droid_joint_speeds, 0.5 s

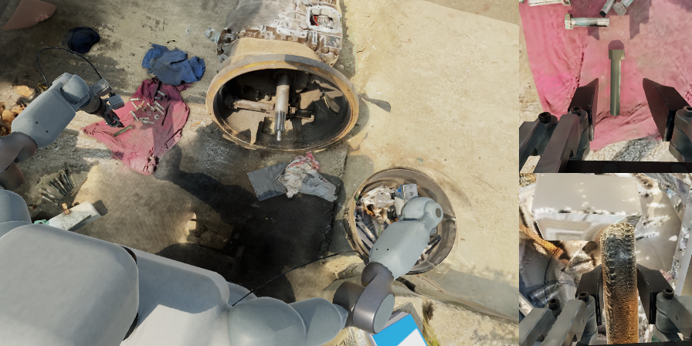R joints -40 50 24 37 -22 -32 -53, 425 -617 78, 13 -5 -99, 35 -93 10, 27. L joints 19 -43 36 -43 -20 32 49, 491 467 97, 7 -11 -99, -64 -77 4, 38. Camera 138 -189 1389, 23 6 -97, 27 -96 0

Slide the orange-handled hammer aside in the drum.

[-0.26, -0.01, 0.08, 0.35, -0.15, 0.14, -0.14, 1.00, 0.00, 0.00, 0.00, 0.00, 0.00, 0.00, 0.00, 0.63]
